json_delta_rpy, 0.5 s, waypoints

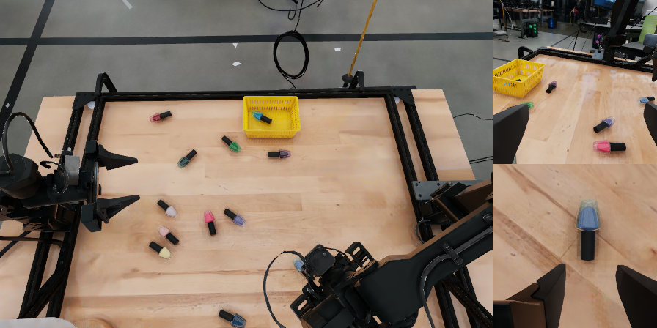R -154 -143 72, 19 16 -97, 63 -78 0, 34. L 36 233 179, 19 -97 -12, -97 -20 10, 80. Camera -197 13 742, 42 -1 -91, -2 -100 0

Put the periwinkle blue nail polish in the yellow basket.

{"right": {"position": {"x": 11.8, "y": 9.1, "z": -51.4}, "rotation": {"roll": 0.0, "pitch": -0.7, "yaw": -0.9}, "grip": 0.44}, "left": {"position": {"x": 0.1, "y": 0.0, "z": -0.3}, "rotation": {"roll": 0.0, "pitch": 0.0, "yaw": 0.1}}}
